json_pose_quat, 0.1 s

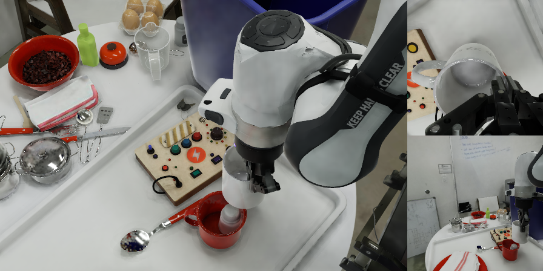R 406 74 181, -3 1 -100, -75 66 3, 7. Camera 258 466 914, 30 -48 -82, -85 -53 0
{"arm": {"position": [0.406, 0.074, 0.181], "rotation": [0.013, 0.415, -0.910, -0.009], "gripper": 0.007}}

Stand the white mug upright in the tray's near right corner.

{"arm": {"position": [0.362, 0.045, 0.193], "rotation": [0.000, 0.491, -0.871, -0.003], "gripper": 0.000}}
